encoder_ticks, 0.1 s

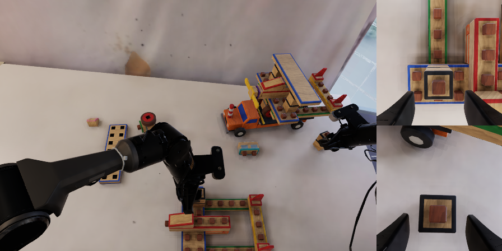R joints -21 136 -106 32 53 -72, 520 -430 58, 43 25 -87, 52 -85 1, 52. L joints -45 107 -81 -11 57 42, 264 -18 122, 3 -24 -97, -99 -14 0, 49. Camera 2 -36 733, 60 8 -79, 13 -99 0
1806,3594,838,2411,2647,1229,52,1535,3263,1126,1919,2693,2529,49

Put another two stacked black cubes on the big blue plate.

1812,3605,833,2409,2637,1240,53,1535,3263,1126,1919,2693,2529,49
